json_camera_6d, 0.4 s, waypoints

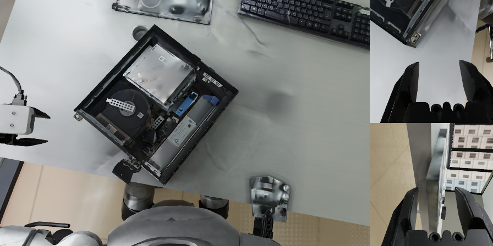R 219 250 682, 24 -90 37, 12 -35 -93, 43. L -308 13 542, 48 16 86, -1 98 -17, 49. Camera 709, 6 -18 -98
{"right": {"position": [0.219, 0.250, 0.682], "rotation": [-0.964, -0.263, -0.025, 0.120, -0.351, -0.929], "gripper": 0.043}, "left": {"position": [-0.308, 0.013, 0.542], "rotation": [0.878, -0.073, -0.474, -0.013, 0.985, -0.175], "gripper": 0.049}}

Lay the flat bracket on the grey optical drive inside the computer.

{"right": {"position": [0.224, 0.242, 0.667], "rotation": [-0.963, -0.269, -0.019, 0.112, -0.334, -0.936], "gripper": 0.000}, "left": {"position": [-0.308, 0.013, 0.542], "rotation": [0.878, -0.073, -0.473, -0.013, 0.984, -0.176], "gripper": 0.049}}
